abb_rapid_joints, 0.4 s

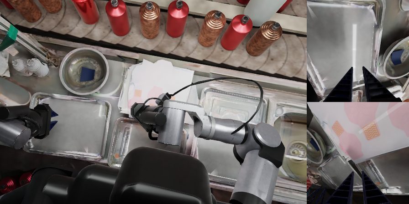R joints -62 -31 61 -120 -55 78 35, 260 92 118, 14 42 -90, -49 -76 -43, 19. L joints 42 60 32 -137 68 72 -18, 198 398 102, 26 -3 -96, 96 7 26, 23. Camera 142 1 1076, 20 4 -98, 20 -98 0
T_ROB_R: MoveAbsJ [-62.4,-30.6,60.6,-120.3,-54.9,77.9,34.8], vmax, fine, tool0;
T_ROB_R: g_MoveTo 19.1;
T_ROB_L: MoveAbsJ [42.3,59.8,32.2,-137.0,68.3,71.9,-17.8], vmax, fine, tool0;
T_ROB_L: g_MoveTo 23.2;

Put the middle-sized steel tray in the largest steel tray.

T_ROB_R: MoveAbsJ [-62.9,-26.3,65.1,-118.4,-50.0,75.1,28.5], vmax, fine, tool0;
T_ROB_R: g_MoveTo 18.3;
T_ROB_L: MoveAbsJ [54.2,49.4,36.3,-139.3,64.7,66.7,-7.7], vmax, fine, tool0;
T_ROB_L: g_MoveTo 22.4;
